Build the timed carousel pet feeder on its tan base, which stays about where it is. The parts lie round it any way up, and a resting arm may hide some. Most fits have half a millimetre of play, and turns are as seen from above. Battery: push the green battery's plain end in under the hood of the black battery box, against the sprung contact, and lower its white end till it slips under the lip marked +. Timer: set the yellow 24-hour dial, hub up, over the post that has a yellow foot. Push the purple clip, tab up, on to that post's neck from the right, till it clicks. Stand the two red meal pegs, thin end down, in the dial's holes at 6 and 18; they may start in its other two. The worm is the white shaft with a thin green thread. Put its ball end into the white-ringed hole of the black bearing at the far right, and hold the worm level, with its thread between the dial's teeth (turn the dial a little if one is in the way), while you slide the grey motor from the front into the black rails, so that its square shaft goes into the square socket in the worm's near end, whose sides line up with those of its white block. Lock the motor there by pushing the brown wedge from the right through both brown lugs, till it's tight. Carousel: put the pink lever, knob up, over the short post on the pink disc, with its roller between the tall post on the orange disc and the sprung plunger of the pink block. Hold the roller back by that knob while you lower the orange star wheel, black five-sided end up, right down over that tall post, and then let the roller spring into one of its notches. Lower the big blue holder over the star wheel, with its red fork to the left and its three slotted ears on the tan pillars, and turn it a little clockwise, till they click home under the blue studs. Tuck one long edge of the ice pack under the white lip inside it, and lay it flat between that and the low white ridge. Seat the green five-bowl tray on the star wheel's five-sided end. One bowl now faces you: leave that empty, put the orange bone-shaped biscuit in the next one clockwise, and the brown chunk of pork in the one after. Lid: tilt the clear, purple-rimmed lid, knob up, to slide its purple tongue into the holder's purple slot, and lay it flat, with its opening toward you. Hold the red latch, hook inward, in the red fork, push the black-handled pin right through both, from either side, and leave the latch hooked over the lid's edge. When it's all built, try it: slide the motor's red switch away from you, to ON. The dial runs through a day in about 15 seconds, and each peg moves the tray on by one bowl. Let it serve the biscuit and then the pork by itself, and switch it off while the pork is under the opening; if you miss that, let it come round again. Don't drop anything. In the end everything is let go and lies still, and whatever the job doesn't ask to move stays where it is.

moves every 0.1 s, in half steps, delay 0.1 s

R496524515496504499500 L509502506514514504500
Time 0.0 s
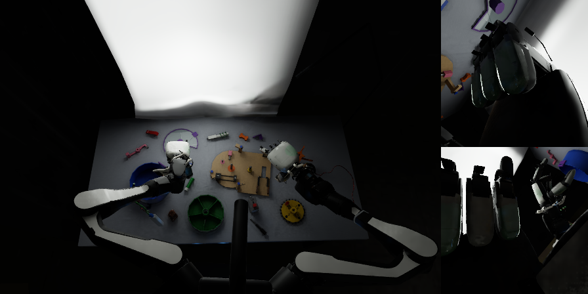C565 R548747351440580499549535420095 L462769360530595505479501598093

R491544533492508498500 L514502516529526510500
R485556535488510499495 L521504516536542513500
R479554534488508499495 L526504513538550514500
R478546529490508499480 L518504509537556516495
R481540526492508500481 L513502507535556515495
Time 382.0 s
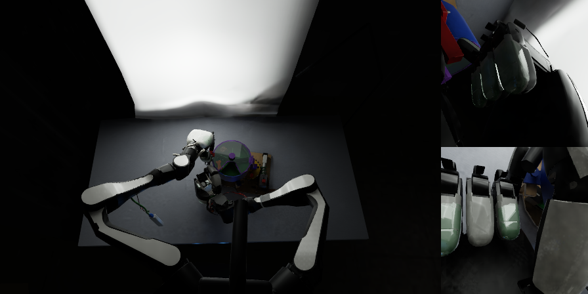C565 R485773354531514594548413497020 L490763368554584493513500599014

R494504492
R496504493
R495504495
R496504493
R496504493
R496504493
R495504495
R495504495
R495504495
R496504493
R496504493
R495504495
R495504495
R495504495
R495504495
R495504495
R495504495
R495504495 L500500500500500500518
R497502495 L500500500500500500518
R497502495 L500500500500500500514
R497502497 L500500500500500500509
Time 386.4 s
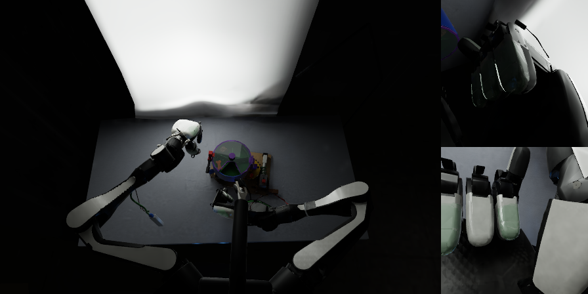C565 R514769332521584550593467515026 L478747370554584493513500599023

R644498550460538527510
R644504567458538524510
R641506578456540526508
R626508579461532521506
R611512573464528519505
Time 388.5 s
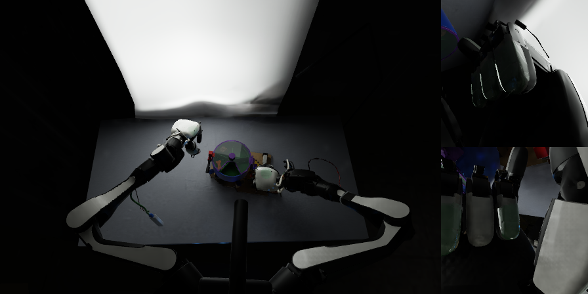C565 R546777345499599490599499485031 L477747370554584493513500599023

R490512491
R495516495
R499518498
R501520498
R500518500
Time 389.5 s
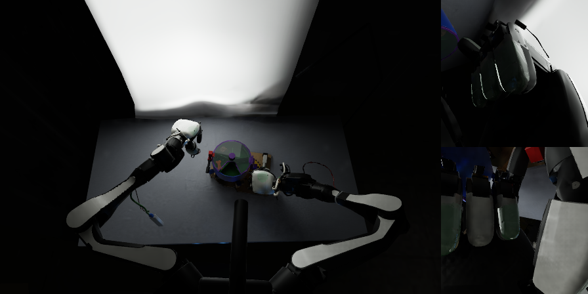C565 R544782343499599490599500485023 L477747370554584493513500599023

hold
hold
R500500500500500500490
R500500500500500500490
R500500500500500500492
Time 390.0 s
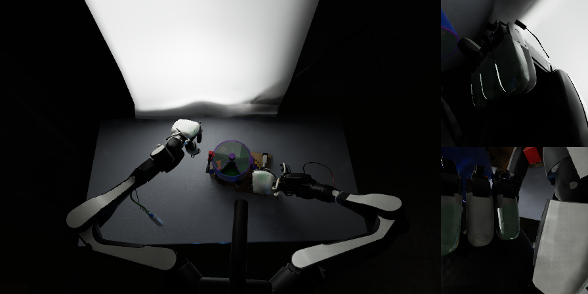C565 R545782343499599490599500485019 L477747370554584493513500599023

hold
hold
hold
R498500499500500500485
hold
hold
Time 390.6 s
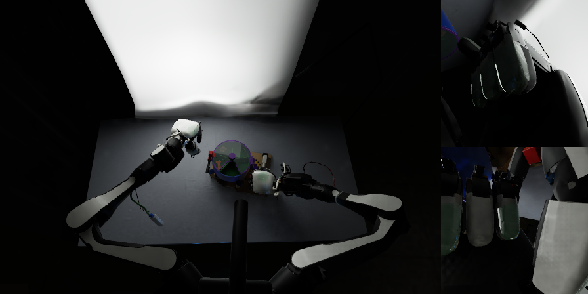C565 R545782344499599490599500485018 L477747370554584493513500599023

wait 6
R500498500
R500494500
R500496500
R500496500
R500496500
R500496500
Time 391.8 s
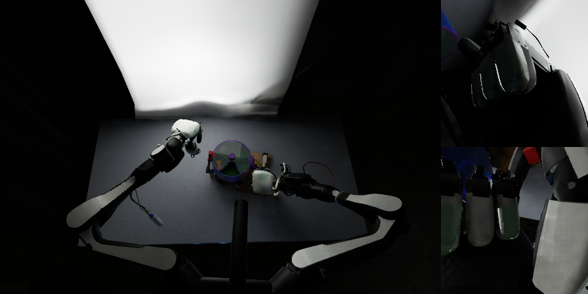C565 R545782344499599490599499485017 L477747370554584493513500599023

R500496500
hold
R502496501
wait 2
R501498504
R501498511
R502498515
R503498519
R502498517
R501498521
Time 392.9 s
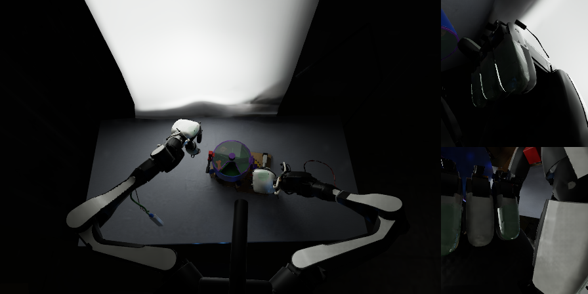C565 R545782344498599487599500485017 L477747370554584493513500599023

R502498525
R502498525
R502498523
R503498519
R503498519
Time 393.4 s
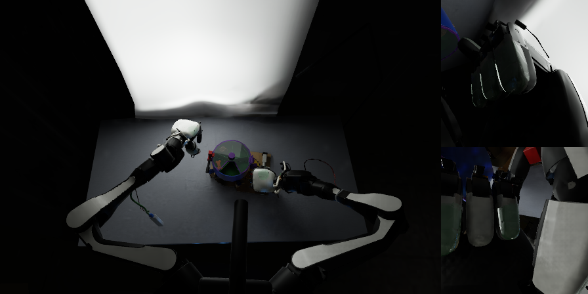C565 R545782344498599486599500486016 L477747370554584493513500599023

R503498519
R503498519
R503498519
R503498519
R503498513504502499514
R500498506504500499514
R499498502507500498511
R500500494502502499507
R502502492498502499505
R503502497498500499505
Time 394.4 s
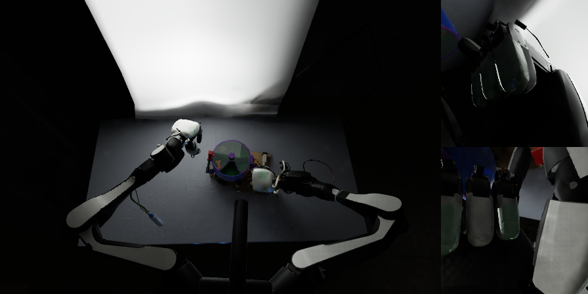C565 R544781345498599490599500486020 L477747370554584493513500599023

R506502502500500500505
R506500502501502498505
R504502499501502498505
R506502502
R506502502
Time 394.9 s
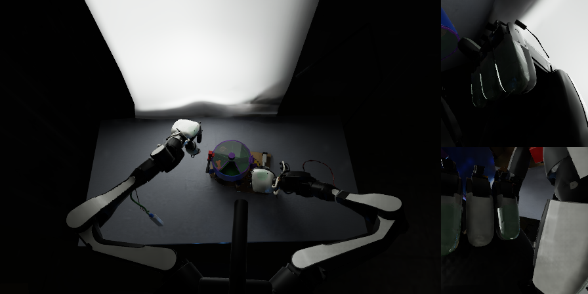C565 R544781345498599490599500486020 L477747370554584493513500599023

R506502502
R506502502
R506500502
R506502502
R506502502
R506500502
R506502502
R506502502
R506500502
R506502502
R506502502
R506502502
R506502502
R506500502
R504500501
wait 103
R500500500499500502477
R500500500499500502477
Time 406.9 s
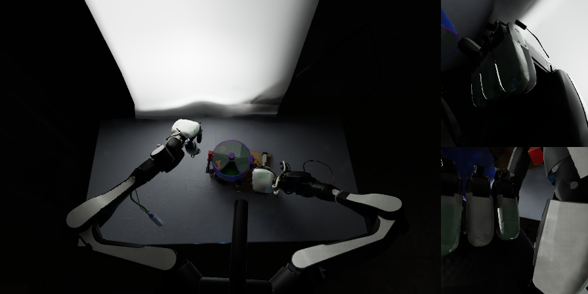C565 R544781345499599490599500485018 L477747370554584493513500599023

R500502500498500499486
R498500499500498500490
R498500499500498500490
R500500500500500500490
R499500498
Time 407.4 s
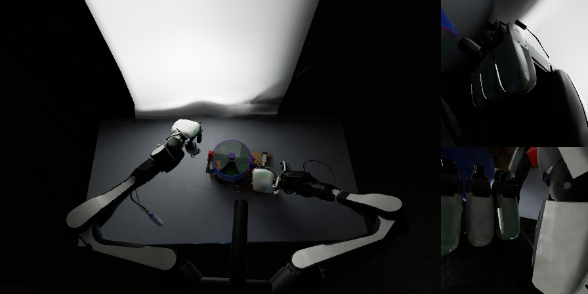C565 R545781345499599489599499485013 L477747370554584493513500599023

R498500493
R498500491
R497500489
R497500487
R497500487
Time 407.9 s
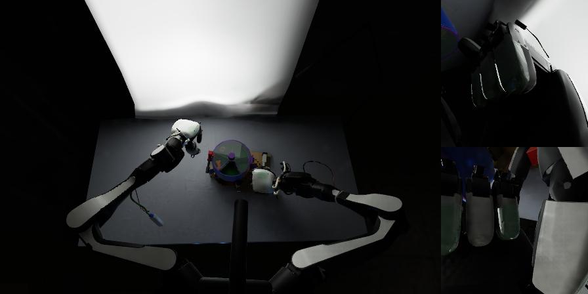C565 R545781345500600491599499485013 L477747370554584493513500599023

R497500487
R497500487
R497500489
R497500489
R497500489
R497500489
R497500489
R497500489
R498500493498498501514
R497500495498500499513
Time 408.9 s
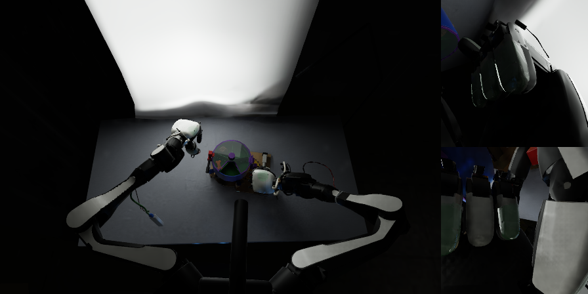C565 R545781345500600491599499485013 L477747370554584493513500599023

R497498495498500501511
R498496499500498500507
R500494500499498502506
R498490499499498502506
R500494500499500502505
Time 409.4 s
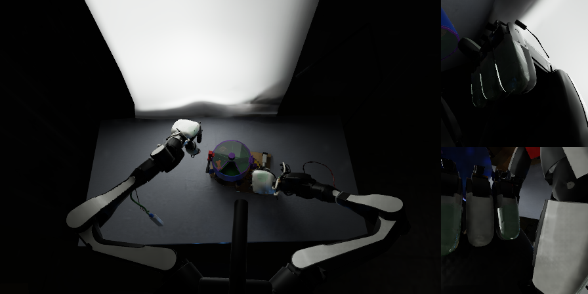C565 R544781343499599489599499485017 L477747370554584493513500599023

R501496502502500501505
R500498500500500500505
R498498499500500500505
R498498499500500500505
R498498499500500500505
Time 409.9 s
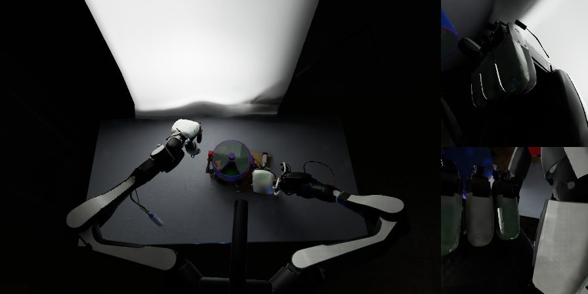C565 R544781343499599489599499485017 L477747370554584493513500599023

hold
hold
R501500502
R501500504
R501500504499500502480
R499500504501500502480
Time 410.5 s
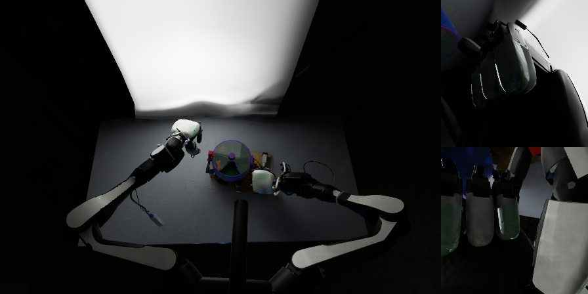C565 R544780343499599489599499485016 L477747370554584493513500599023

R501500502502500501488
R501500502500500500491
R499500502500498500491
R499500502500500500491
hold
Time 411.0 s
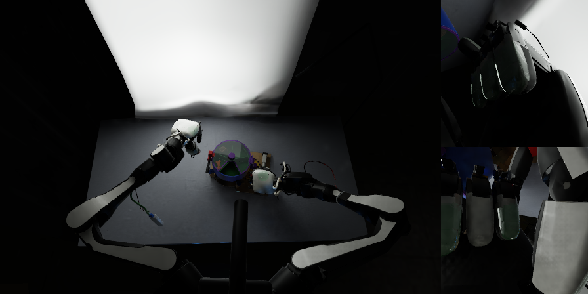C565 R544780343499599489599500485012 L477747370554584493513500599023

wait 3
R500500506
R501500513
R503498519
R503500521
R502500515
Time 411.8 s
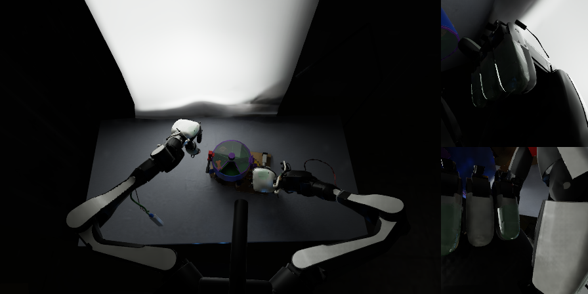C565 R545780345498599488599500485012 L477747370554584493513500599023

R503500513
R503500513
R503500513
R502500509
R501498504
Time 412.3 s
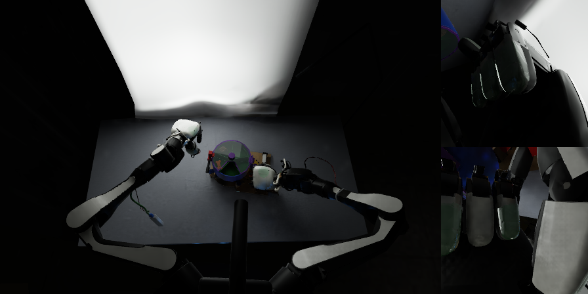C565 R545780347498599488599500485012 L477747370554584493513500599023

R501500504
R501500504
R501500504
R501500504
R501500504
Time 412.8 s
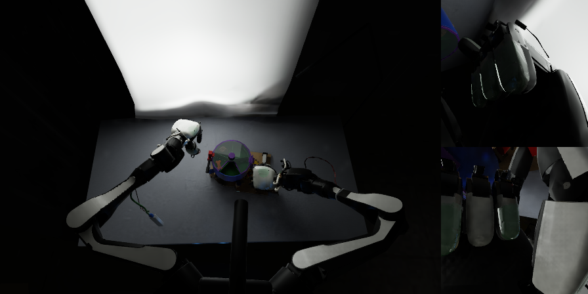C565 R545780347498599488599500485012 L477747370554584493513500599023

R501500504
R501500504
hold
hold
hold
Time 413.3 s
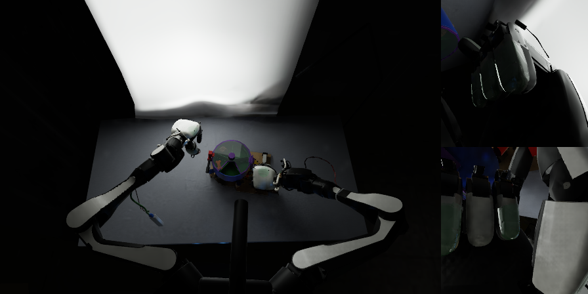C565 R545780347498599488599500485012 L477747370554584493513500599024

hold
hold
hold
hold
R501500502502500499517
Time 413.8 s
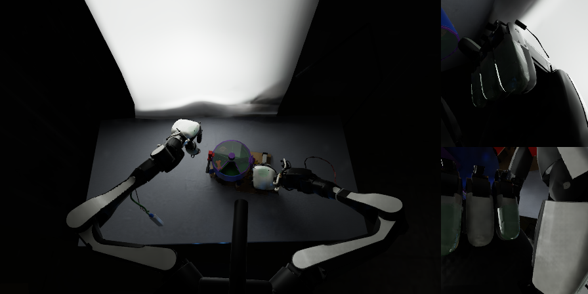C565 R545780347498599488599500485012 L477747370554584493513500599024

R500500500502500499517
R500500500502500499514
R498500493498500501508
R498500493498498501506
R498500493498498501506
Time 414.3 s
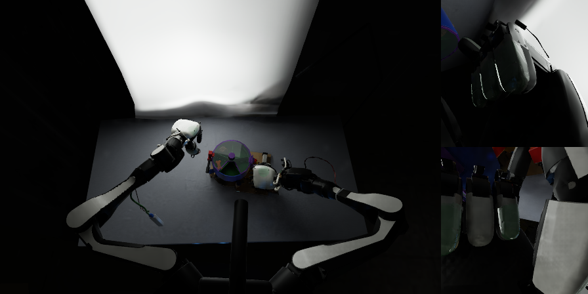C565 R546780348500600491599499485018 L477747370554584493513500599024

R498500493498500501505
R496500493496500501505
R496500491496500501505
R496500493499498502505
R498500493498500501505
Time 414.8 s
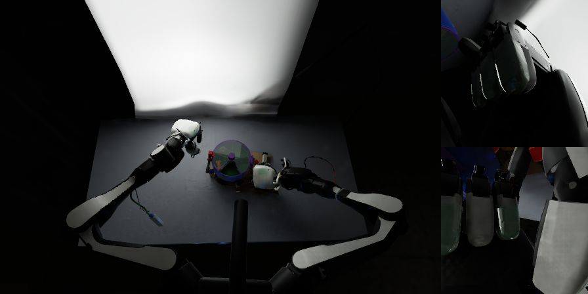C565 R545780349500600491599499485019 L477747370554584493513500599024

R498502491496500501505
R498500491
R498500491
R498500493
R498502493
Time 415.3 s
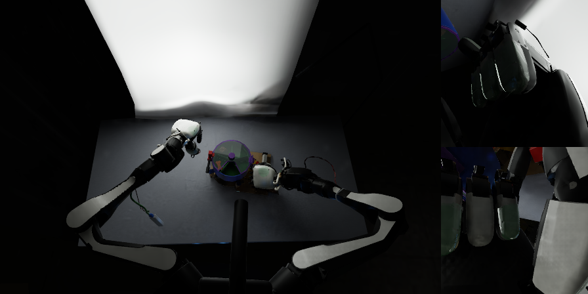C565 R545780348500600490599499485020 L477747370554584493513500599024

R496500493
R498500493
R498500493
R496500491
R498500493
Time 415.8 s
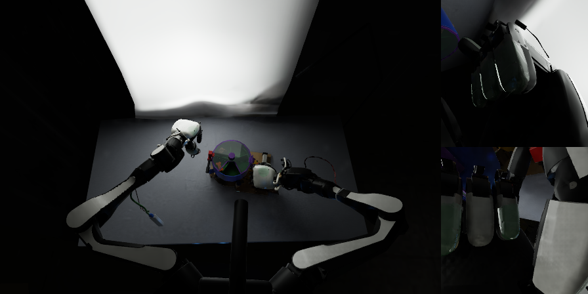C565 R545780348500600490599499485020 L477747370554584493513500599024

R498500493
R498500493
R498500493
R498500493
R498500491
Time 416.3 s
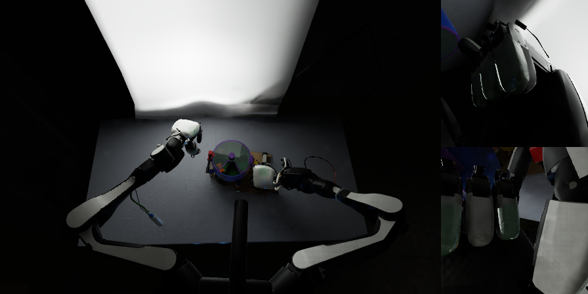C565 R545780348500600490599499485020 L477747370554584493513500599024

R498502491
R498502491
R496500493
R498500493
R496500491
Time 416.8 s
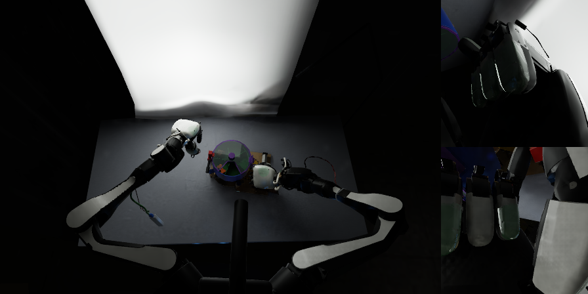C565 R545780348500600490599499485020 L477747370554584493513500599024

R498502491
R498502491
R498502491
R498500491
R498500491
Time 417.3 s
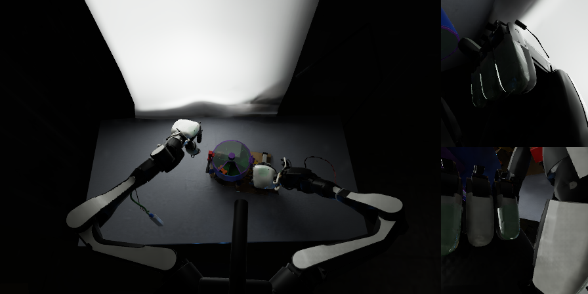C565 R545780349500600490599499485020 L477747370554584493513500599024

R498500493
R497500495
R497500495
R497500495
R499502496
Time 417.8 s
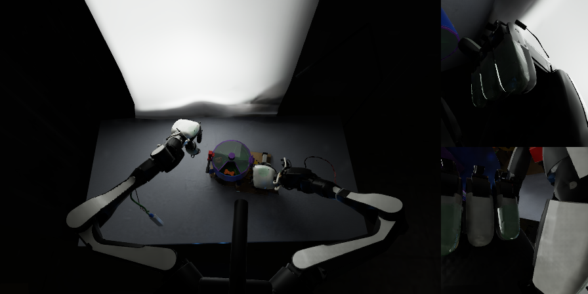C565 R545780348499599490599499485020 L477747370554584493513500599024

R499502496
R499500496
R499500496
R499500496
R499500496
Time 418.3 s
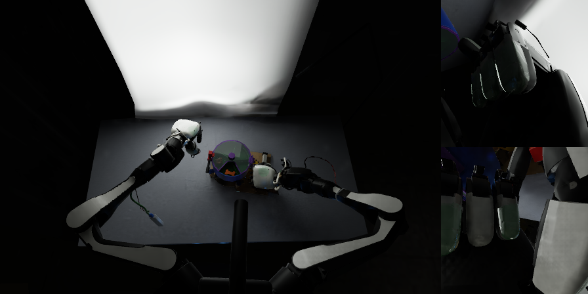C565 R545780348499599490599499485020 L477747370554584493513500599024

hold
R499500496
R499500496
R497500497
hold
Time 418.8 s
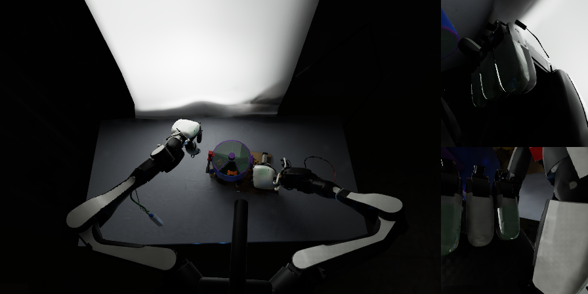C565 R545780348499599490599499485020 L477747370554584493513500599024

hold
hold
hold
hold
hold
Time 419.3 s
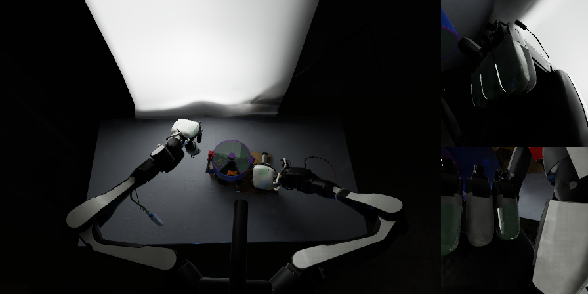C565 R545780348499599489599499485020 L477747370554584493513500599024

hold
hold
hold
hold
hold
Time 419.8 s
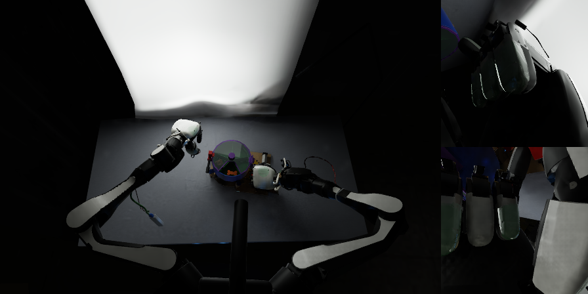C565 R545780348499599489599499485020 L477747370554584493513500599024

hold
hold
hold
hold
hold
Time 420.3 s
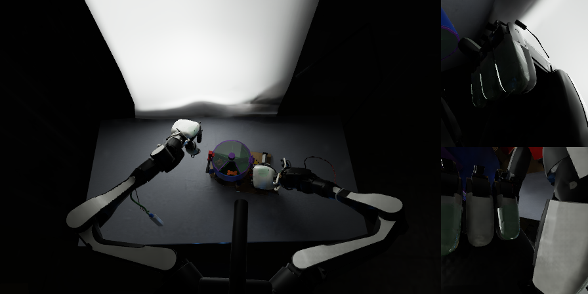C565 R545780348499599489599499485020 L477747370554584493513500599024

hold
hold
hold
hold
hold
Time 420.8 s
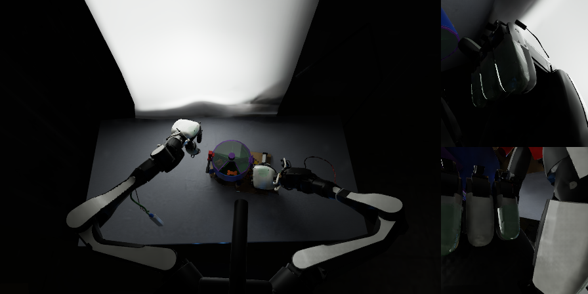C565 R545780348499599489599499485020 L477747370554584493513500599024

hold
hold
hold
hold
hold
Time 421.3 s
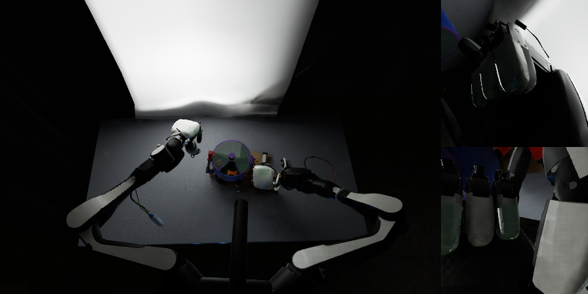C565 R545780348499599489599499485020 L477747370554584493513500599024

hold
hold
hold
hold
hold
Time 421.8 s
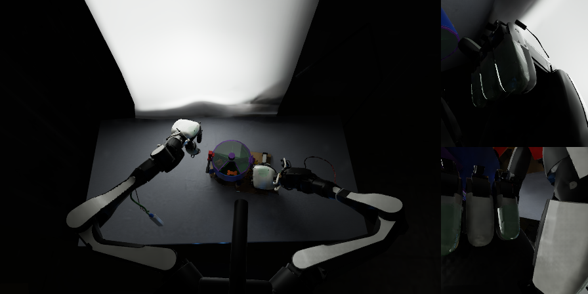C565 R545780348499599489599499485020 L477747370554584493513500599024

hold
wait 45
R502500501500500500478
R502500501500500500478
R500500500500500500486
R500500500500500500491
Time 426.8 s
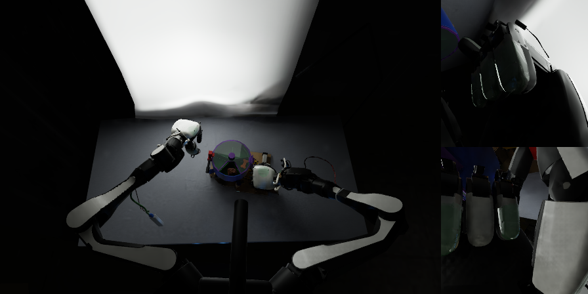C565 R545780348499599489599499485012 L477747370554584493513500599024

R500500500500500500491
R500500500500500500491
R500500494
R499500489
R498500483
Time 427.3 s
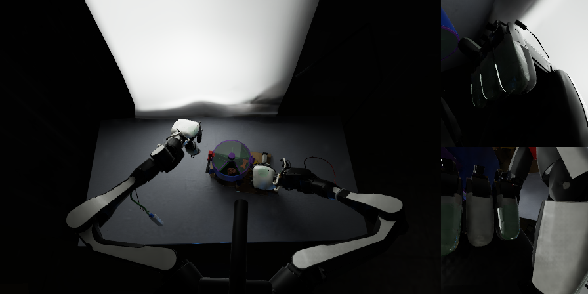C565 R545780347499599490599499485012 L477747370554584493513500599024

R497500481
R497500481
R496500482
R499500487
R500500494
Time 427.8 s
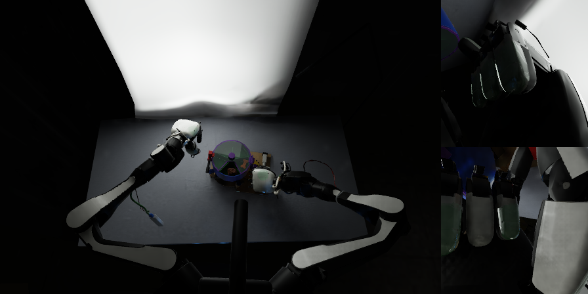C565 R545780344500600490599499485012 L477747370554584493513500599024

R499500496
R499500496
R499500496
R499500496
hold
R499500496
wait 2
R499500498499500502519
R500500500499500502519
R500488500499500502514
R505474503501500498510
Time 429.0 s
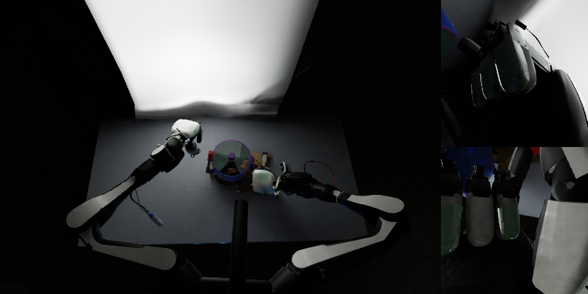C565 R544780343498599488599500485017 L477747370554584493513500599024

R512462509502500499507
R519454515507500498506
R542446515507502498505
R560440514508502500505
R573438513506502500505
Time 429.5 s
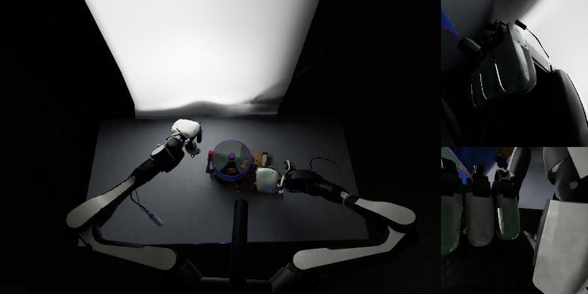C565 R549770342498599487599500487021 L477747370554584493513500599024

R576442512504504499505
R562450514507504498505
R552460516507504498505
R529476514506504500505
R515488512
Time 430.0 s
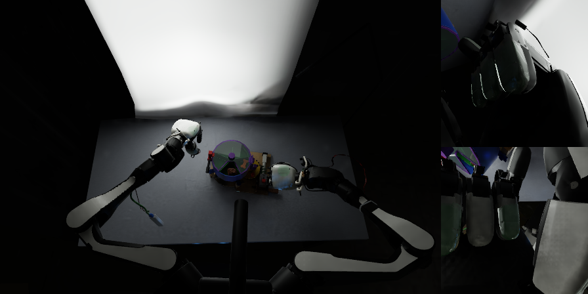C565 R561761342499599488599499487021 L477747370554584493513500599024

R508496510
R506498510
R506498510
R506498510
R504498509
R504498509
R504498509
R504498509
R504498509
R504498509
R504500507
R503500505
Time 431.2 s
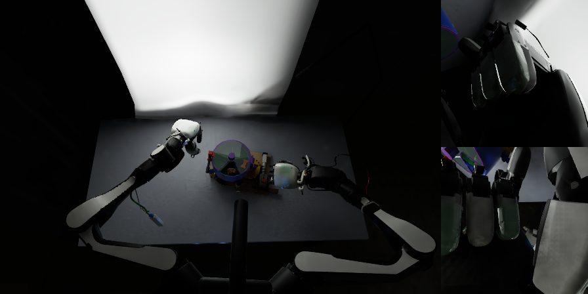C565 R562760343499599489599500486022 L477747370554584493513500599024

hold
hold
hold
hold
hold
